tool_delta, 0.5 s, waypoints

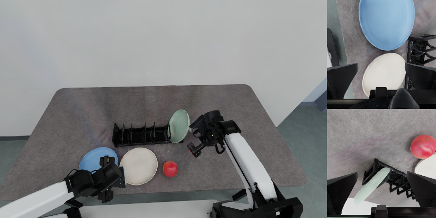R 173 655 353, -21 94 28, -79 1 -62, 92. L -223 715 233, -1 88 48, -3 -48 88, 92. Camera 834, 1 75 66, 100 -1 0

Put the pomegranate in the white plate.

R508577530500507498500 L566527495500499503501
